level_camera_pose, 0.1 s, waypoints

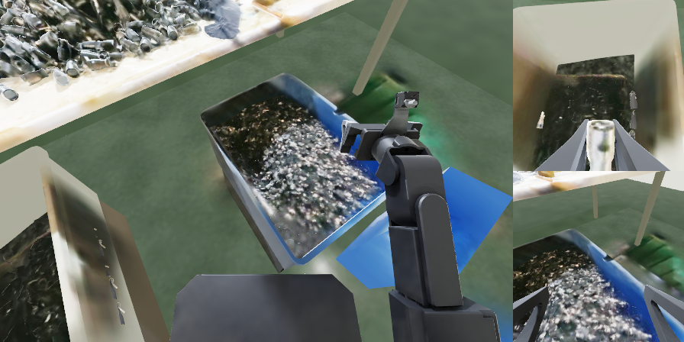R 243 388 338, -3 38 93, 100 3 2, 99. L -631 472 67, -40 77 50, 77 0 64, 24. Base. Camera 381, 0 87 50, 100 1 0
R561597334497538593600503502099 L342618267460577550577500564024 B500500500

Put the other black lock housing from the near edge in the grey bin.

L330633253457579544572500570000
